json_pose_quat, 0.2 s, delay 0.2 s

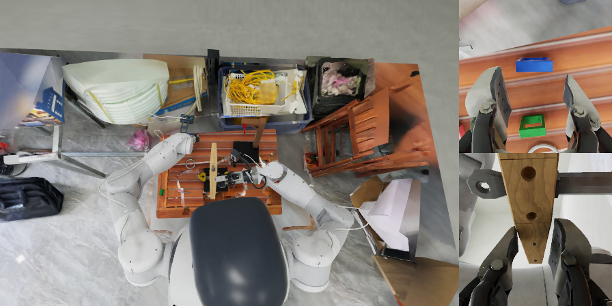R 294 60 229, -16 99 0, 0 0 -100, 31. L 562 217 55, 50 -4 -86, -9 -100 0, 56. Camera 73 3 1325, 30 1 -95, 4 -100 0
{"right": {"position": [0.294, 0.060, 0.229], "rotation": [0.705, -0.705, -0.059, 0.057], "gripper": 0.031}, "left": {"position": [0.562, 0.217, 0.055], "rotation": [0.012, 0.964, -0.042, 0.262], "gripper": 0.056}}

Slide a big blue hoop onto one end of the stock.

{"right": {"position": [0.294, 0.061, 0.229], "gripper": 0.013}, "left": {"position": [0.570, 0.218, 0.034], "rotation": [0.010, 0.965, -0.042, 0.258], "gripper": 0.058}}
